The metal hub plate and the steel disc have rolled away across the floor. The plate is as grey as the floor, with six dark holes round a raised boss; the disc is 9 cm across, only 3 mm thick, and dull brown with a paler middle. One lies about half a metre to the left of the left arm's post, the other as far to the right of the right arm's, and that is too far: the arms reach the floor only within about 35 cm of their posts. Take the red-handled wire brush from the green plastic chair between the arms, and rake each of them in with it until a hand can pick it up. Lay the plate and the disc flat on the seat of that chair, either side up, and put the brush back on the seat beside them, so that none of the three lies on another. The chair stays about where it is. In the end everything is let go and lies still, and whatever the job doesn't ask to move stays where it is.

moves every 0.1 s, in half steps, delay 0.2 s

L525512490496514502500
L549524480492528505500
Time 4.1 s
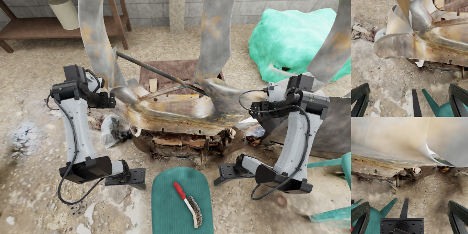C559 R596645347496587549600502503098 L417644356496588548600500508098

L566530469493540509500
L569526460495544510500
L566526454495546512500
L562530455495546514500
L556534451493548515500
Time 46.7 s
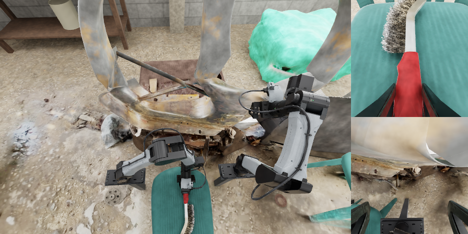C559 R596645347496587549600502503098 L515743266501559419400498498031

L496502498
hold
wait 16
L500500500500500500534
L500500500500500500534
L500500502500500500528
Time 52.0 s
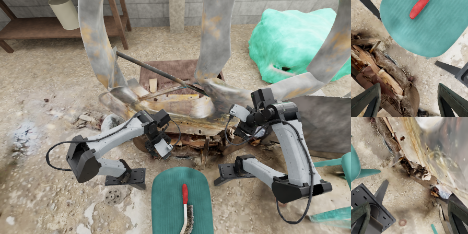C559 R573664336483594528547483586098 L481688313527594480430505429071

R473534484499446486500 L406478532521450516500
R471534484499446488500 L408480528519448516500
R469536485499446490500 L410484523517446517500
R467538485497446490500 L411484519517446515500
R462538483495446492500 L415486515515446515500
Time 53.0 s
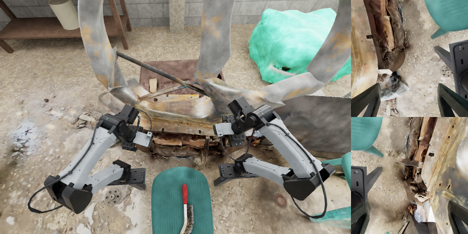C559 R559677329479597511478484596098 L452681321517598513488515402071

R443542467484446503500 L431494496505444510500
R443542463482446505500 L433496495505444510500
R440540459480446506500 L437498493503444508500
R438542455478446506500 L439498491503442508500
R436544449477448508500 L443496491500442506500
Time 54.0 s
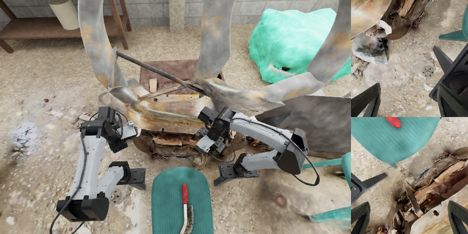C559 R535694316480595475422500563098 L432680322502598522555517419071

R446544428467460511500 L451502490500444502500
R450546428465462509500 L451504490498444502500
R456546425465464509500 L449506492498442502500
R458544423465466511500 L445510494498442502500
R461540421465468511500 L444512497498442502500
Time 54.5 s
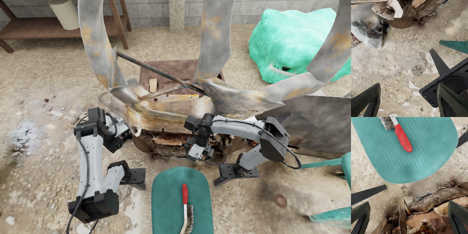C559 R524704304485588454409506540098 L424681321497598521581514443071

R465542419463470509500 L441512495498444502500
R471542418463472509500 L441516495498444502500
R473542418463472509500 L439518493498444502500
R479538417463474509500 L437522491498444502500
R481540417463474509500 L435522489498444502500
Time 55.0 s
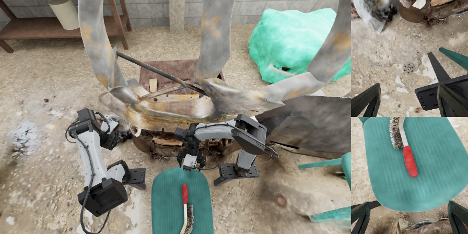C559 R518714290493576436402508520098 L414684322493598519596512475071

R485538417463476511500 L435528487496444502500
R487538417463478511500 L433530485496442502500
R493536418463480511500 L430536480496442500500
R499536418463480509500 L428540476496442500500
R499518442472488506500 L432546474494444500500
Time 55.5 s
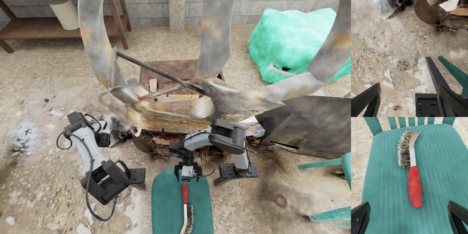C559 R517724276502564423400507503098 L403690323490598516599509507071

R495502466480494506500 L433548471496446500500
R489490485488500505500 L435552467494448500500
R491492489490500505500 L439556463494450498500
R491494491492500503500 L459536469494466500500
R491496491492500503500 L467532469494470500500
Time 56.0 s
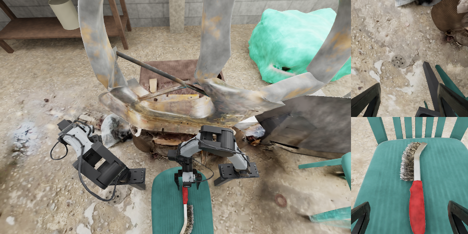C559 R518727269506555417400504496098 L388703320489599511590505543071

R493498493 L465530471494472502500
R500498494 L463536469494472502500
L476524472494480502500
L480518474494482502500
L478514476494482504500
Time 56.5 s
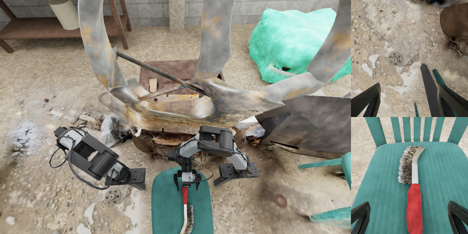C559 R517727268505552415400503496098 L384710317490599509583503555071

L478518476494482502500
L482514475494484502500
L482512475494486502500
L482512477494486504500
L482512477494486504500
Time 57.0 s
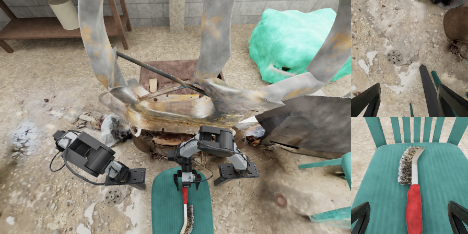C559 R517726267505552415400503496098 L381713315491599508579502562071

L484512477494486502500
L486506479494490502500
L489502483494492504500
L491498485494494504500
L491498485494494504500
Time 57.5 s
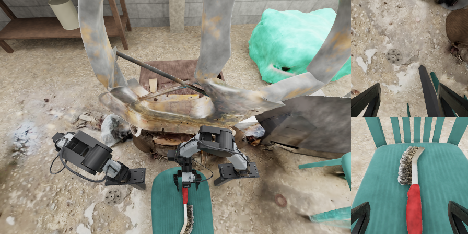C559 R517726267505552415400503496098 L380716314491599507576502565071

L491496485494494504500
L491498485494494504500
L491498487494496504500
L493498491496498504500
L496498494
L498498496
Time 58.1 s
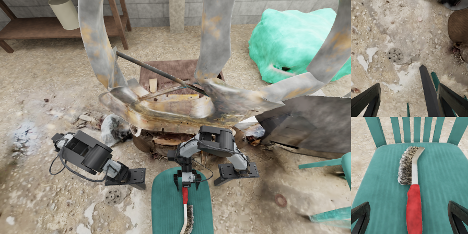C559 R517726267505552415400503496098 L379716313490599506574503567071

hold
L498496500
L498496502
L498496502
hold
L487520489500488500500
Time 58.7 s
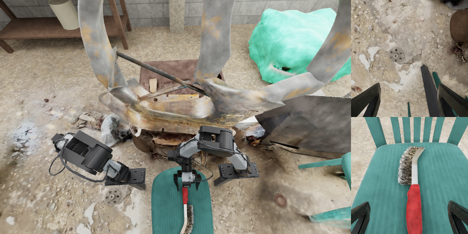C559 R517726267505552415400503496098 L379716312489599505574505567071

L476544476500476498500
L475566464499468492500
L482578457497464486500
L484578457499464486500
L484576457499464488500
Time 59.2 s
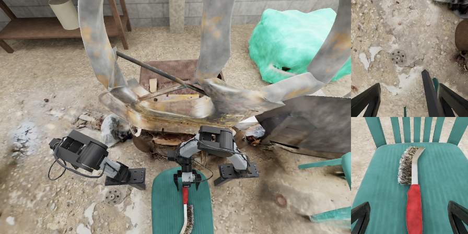C559 R517726267505552415400503496098 L373722308486599505565505576071

L488576457499464488500
L491576459499464488500
L493578458499466488500
L492578456499466488500
L492578456499466488500
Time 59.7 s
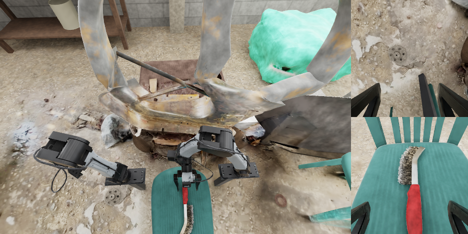C559 R517727267505552415400503496098 L367738299490599502543503590071

L489576459501468490500
L481574461502468494500
L473572464500470498500
L475574466500472496500
L479576466502472496500
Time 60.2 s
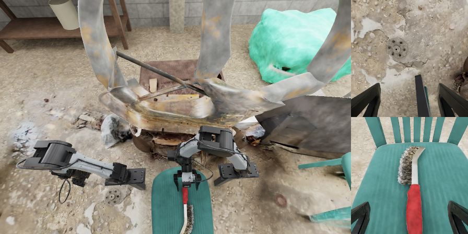C559 R517727267505552415400503496098 L365754290495600500523501597071

L481578465502474496500
L483580467502474496500
L488582471502476496500
L492584471502478496500
L498586472502478496500
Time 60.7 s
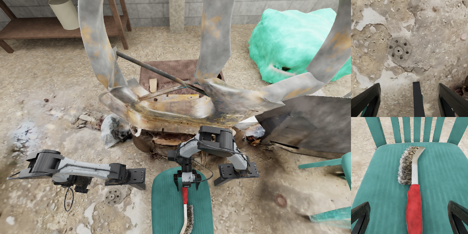C559 R517727267505552415400503496098 L363770282497600499506501600071

L502586472502478496500
L508586475502478496500
L510586475502480496500
L514588479502480496500
L516590479502480496500
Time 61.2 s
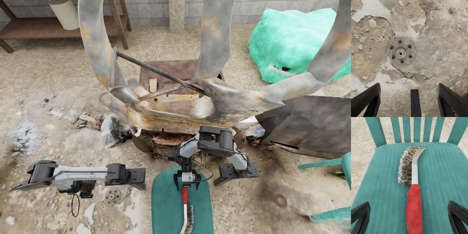C559 R517727267505552415400503496098 L363786276498600499492501600071

L521590482502482496500
L523590484502482496500
L525590486502484496500
L525590488502486496500
L527590492502486496500
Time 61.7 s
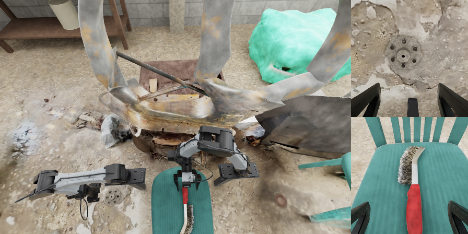C559 R517727267505552415400503496098 L367803272500600499481500598071

L528590494502488496500
L520564498502492496500
L516560501500494498500
L510558501
L514562501500494498500
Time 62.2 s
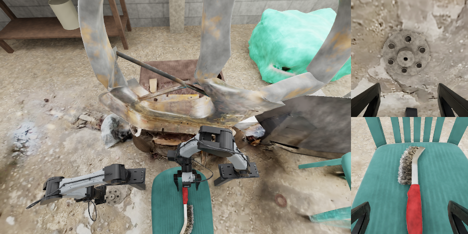C559 R517727267505552415400503496098 L371817270501600500475500597071

L520546502502496496500
L518540503
L512536501
L512538503
L516536505
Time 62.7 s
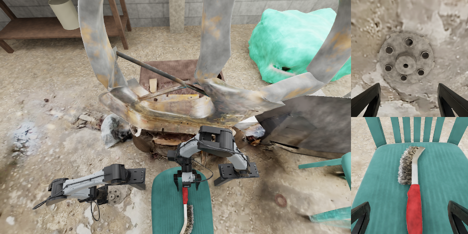C559 R517727267505552415400503496098 L371824270500600500473500596071

L517534507
L519532506
L516532505
L517530507
L516524505
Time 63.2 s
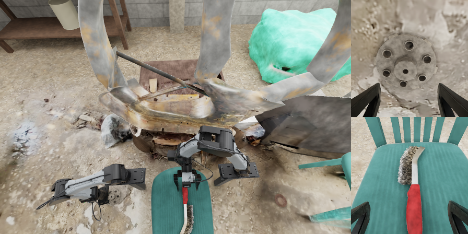C559 R517727267505552415400503496098 L371828270500600499473500596071

L517520507
L516516505
L516516505
L519516506
L519516506
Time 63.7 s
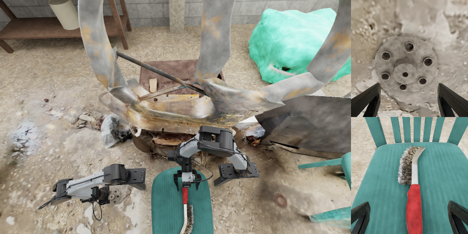C559 R517727267505552415400503496098 L371830270500600499473500596071

L517512507
L508506503
hold
hold
hold
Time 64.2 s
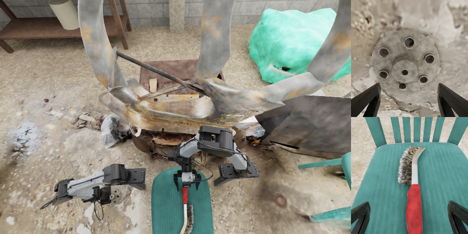C559 R517727267505552415400503496098 L373832270501600500473500596071

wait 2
L502516498500498500500
L503530494
L509542493500494500500
L513544493502494498500
L510536495
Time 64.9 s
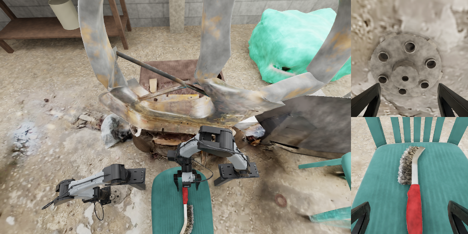C559 R517727267505552415400503496098 L372835269500600500472500596071

L502524496
L496514498
L496508498
L500504500
hold
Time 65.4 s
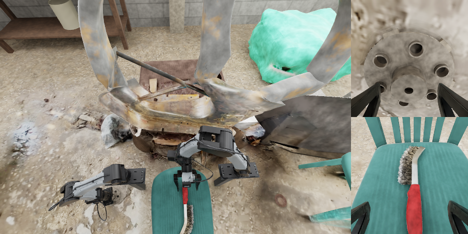C559 R517727267505552415400503496098 L374841269501600500470501595071

L502502500500500500460
L502502500500500500460
L502502500500500500460
L502500500500500500460
L502500500500500500460
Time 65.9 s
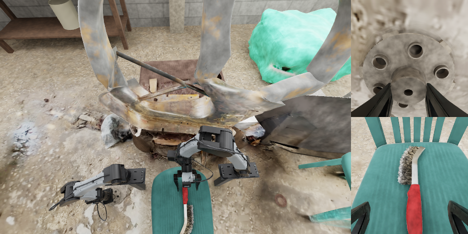C559 R517727267505552415400503496098 L374841269501600500469500595042

L502500500500500500460
L502486500
L502470500
L500432500
L486394495
L453408486497500510490
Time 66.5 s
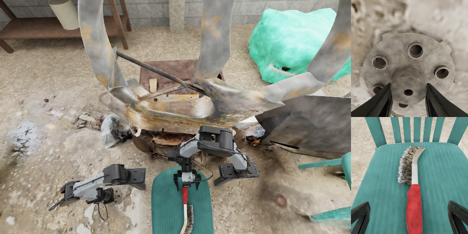C559 R517727267505552415400503496098 L380839271506600502469500595042

L434442479495500514490
L442470481495500514490
L465480489497500508490
L471482490498500506490
L471482490498500506490
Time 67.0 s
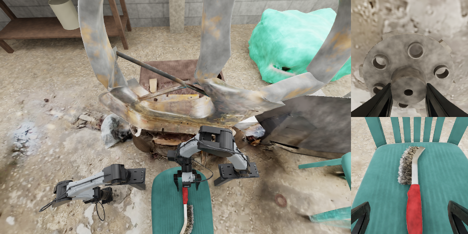C559 R517727267505552415400503496098 L377830270504600501469500595042

L471482492498500506490
L473486492498500506490
L484492495
L496498498
L506500502
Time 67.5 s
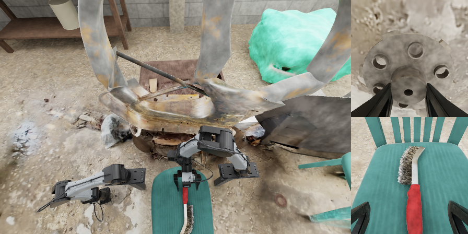C559 R517727267505552415400503496098 L373828268501600500469500595042

L506500502
hold
hold
hold
hold
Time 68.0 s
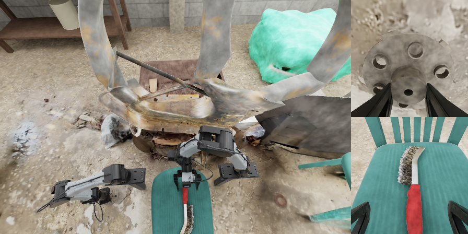C559 R517727267505552415400503496098 L374828268502600500469500595042

R493522489502502500463
R488544477502504500463
R492562471500508496482
R504568472497510488500
R514568481497510484500
R517568487495508484500
